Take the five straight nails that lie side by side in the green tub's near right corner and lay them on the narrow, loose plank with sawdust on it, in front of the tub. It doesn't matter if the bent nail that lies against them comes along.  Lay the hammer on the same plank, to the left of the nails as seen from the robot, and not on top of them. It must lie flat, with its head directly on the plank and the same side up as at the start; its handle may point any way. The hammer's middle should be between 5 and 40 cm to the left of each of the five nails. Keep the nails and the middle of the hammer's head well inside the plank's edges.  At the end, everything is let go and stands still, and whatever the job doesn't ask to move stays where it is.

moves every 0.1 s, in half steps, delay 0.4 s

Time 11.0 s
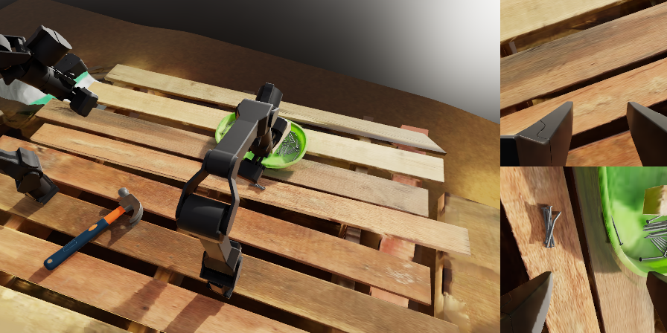C554 R511669379512595528545470584060 L394648399526591533577501436035

L523562383
L523564383
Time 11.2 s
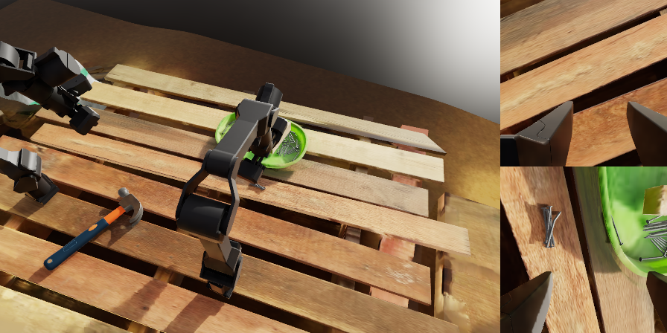C554 R511669379512595528545470584060 L395652390523593528575501434035

L522568391
L521572393
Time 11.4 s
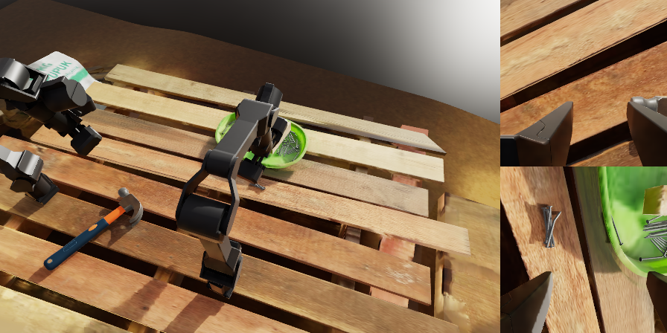C554 R511669379512595528545470584060 L398660375522594527574502433035

L515570423
L510564447
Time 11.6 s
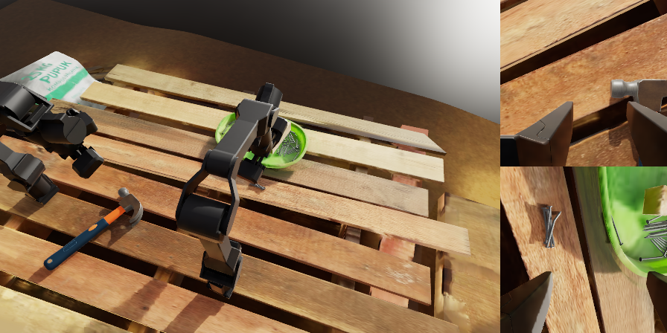C554 R511669379512595528545470584060 L400667363521594528574503433035

L506540475
L502522490
